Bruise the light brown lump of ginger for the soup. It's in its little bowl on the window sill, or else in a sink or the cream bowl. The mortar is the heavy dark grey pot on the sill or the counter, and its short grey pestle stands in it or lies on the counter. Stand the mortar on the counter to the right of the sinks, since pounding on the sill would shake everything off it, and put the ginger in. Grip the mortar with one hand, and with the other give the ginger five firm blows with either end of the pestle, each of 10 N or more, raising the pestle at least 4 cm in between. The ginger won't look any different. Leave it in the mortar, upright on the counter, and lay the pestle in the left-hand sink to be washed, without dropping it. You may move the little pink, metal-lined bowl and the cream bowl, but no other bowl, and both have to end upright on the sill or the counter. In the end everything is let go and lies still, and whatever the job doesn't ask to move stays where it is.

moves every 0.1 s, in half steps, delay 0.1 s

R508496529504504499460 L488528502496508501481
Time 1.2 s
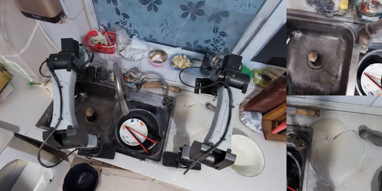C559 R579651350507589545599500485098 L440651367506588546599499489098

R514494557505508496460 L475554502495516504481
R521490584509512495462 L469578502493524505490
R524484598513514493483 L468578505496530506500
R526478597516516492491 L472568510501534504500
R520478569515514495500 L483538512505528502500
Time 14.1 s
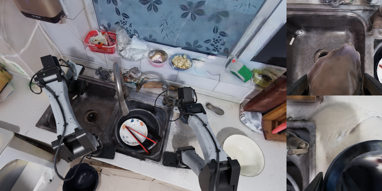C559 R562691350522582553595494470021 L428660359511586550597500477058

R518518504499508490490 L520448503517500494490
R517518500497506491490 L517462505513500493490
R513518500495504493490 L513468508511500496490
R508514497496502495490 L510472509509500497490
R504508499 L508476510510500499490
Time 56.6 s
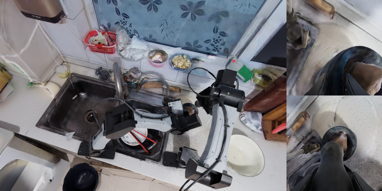C559 R574657336509591541555530422040 L559698346529558576588453502021

R487512553484500502490 L493514487498502505490
R495538540478502504490 L495514485498502505490
R502562516473506503490 L495514485498502505490
R500566506471504502490 L495514485498502505490
R499586509465502502490 L495514487498502505490
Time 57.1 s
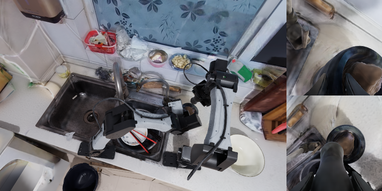C559 R572663345504596529557522420040 L559698346529558576588453502021

R498594513461500503490 L493514487498502505490
R498592513463502503490 L495514487498502505490
R498590513461500503490 L495514485498502505490
R500500500500500500490 L495514485498502505490
R500500500 L493514487498500505490
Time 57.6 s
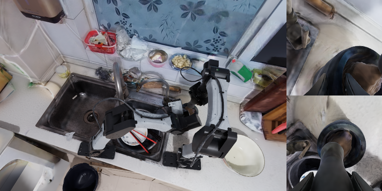C559 R572673348501599513557510419040 L559698346529558576588453502021

L493514487498500505490
R499502496 L493514487498502505490
R497504491 L493514487498502505490
R497504486 L495514485498502505490
R497504486 L495514485498502505490
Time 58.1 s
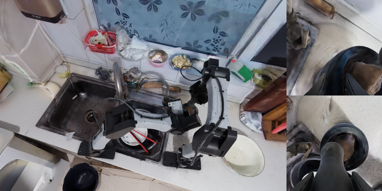C559 R572673350501599515557511419040 L559698346529558576588453502021

R497504486 L495514485498502505490
R498502488 L493514487498502505490
R497500491 L495514487498502505490
R497502492 L495514487498502505490
R498502494 L495514485498502505490
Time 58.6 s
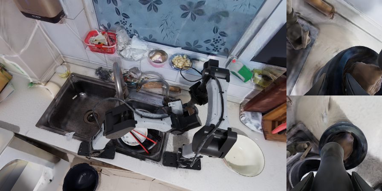C559 R572673349501599515557511419040 L559698346529558576588453502021

R499502496 L495514487498502505490
R499502496 L495514487498502505490
L493514487498500505490
R498472484509502497490 L495514487498502505490
R498440471521504493490 L495514485498502505490
R499412460535506490490 L495512487498502505490
R499398456540510488490 L493514487498502505490
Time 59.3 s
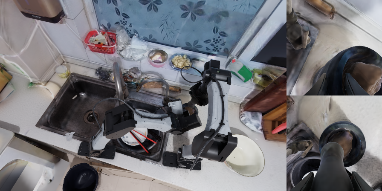C559 R571669346502598520557515420040 L559698346529558576588453502021

R502456480513508493490 L495514487498502505490
R506514511487506498490 L495514485496502506490
R509544526475504502490 L495514485498502505490
R510566535467502503490 L495514487498502505490
R506572534467500503490 L495514487498502505490
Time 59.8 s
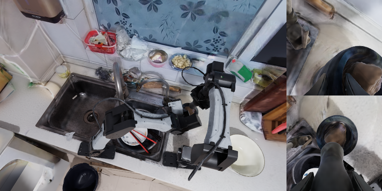C559 R571666341503598520556515419040 L559698346529558576588453502021

R502558525475500500490 L495514487498502505490
R502570525469500502490 L495514485498502505490
R503576527465500504490 L495514485498502505490
R505570526469500502490 L495514487498502505490
R503532516491502499490 L495514487498502505490
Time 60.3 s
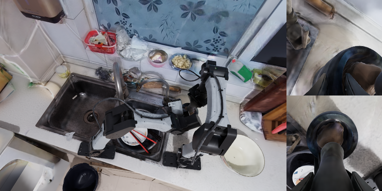C559 R571676344501600500557499418040 L559698346529558576588453502021

R500476513524502496490 L495512487496502506490
R497422510552504492490 L495514485496502506490
R500394500562506491490 L495514485496502506490
R502390487558506490490 L497512486498502505490
R504394488554508492490 L497512486498502505490
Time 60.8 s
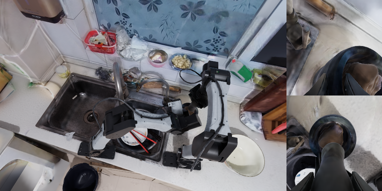C559 R571669342504599515557510419040 L559698346529558576588452503021

R505456507522506496490 L498510488498502505490
R505516526492504503490 L498510488498504505490
R505544532480502505490 L499510490498504505490
R504564535470502506490 L499510492498504505490
R503572533468502507490 L499510492498504505490
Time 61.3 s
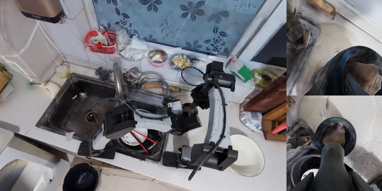C559 R571666341505598520557514419040 L559698346528557577588452503021

R501558527474500505490 L499510492498504505490
R499570528468500507490 L499510492498504505490
R497576529466498506490 L499510492498504505490
R496566525470498504490 L500510494498504505490
R498510511497500499490 L500510494498504505490
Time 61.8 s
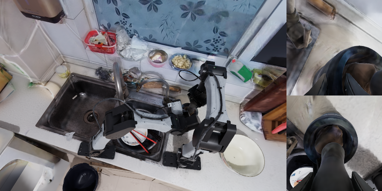C559 R572679346500600498557498418040 L559698346528557577588452503021

R500456494526504495490 L500510494498504505490
R501422485542506492490 L498510494498504505490
R503396478552506490490 L498510494498504505490
R503390478554508490490 L498510494498504505490
R507396483552508490490 L500510494498504505490
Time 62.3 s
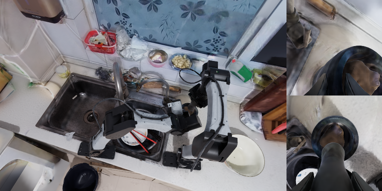C559 R571669343504599516558511419040 L559698346528557577588452503021

R507430495536508494490 L500510494498504505490
R507458508522506496490 L498510494498504505490
R506482517510504499490 L500510494498504505490
R507490521506504500490 L500510494498504505490
R507488521508504499490 L500510494498504505490
